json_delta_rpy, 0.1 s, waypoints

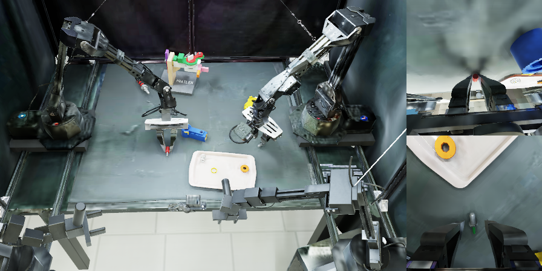R -78 -239 52, 2 -1 -100, 78 63 1, 31. L -84 90 19, -50 -2 -87, 1 -100 2, 12. Camera -883 -16 1017, 65 -2 -76, -2 -100 0

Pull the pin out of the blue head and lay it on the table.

{"right": {"position": {"x": 3.3, "y": -5.2, "z": -5.5}, "rotation": {"roll": -1.7, "pitch": -0.4, "yaw": -0.8}, "grip": 0.50}, "left": {"position": {"x": -0.5, "y": 5.3, "z": -4.2}, "rotation": {"roll": 0.5, "pitch": -0.1, "yaw": -0.4}, "grip": 0.00}}
